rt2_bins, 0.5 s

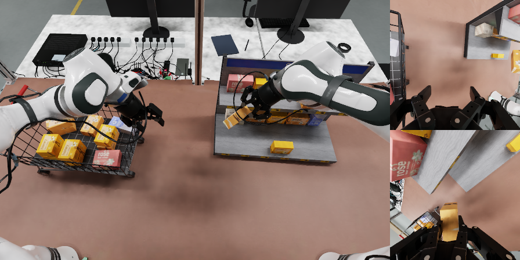R 503 -162 337, 2 52 -85, -72 -58 -38, 34. L 446 173 315, -5 -47 -88, -1 -88 47, 89. Camera -6 10 1011, 54 1 -84, 2 -100 0

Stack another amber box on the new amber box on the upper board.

0 145 79 140 108 142 100 255 145 176 115 154 132 121 1
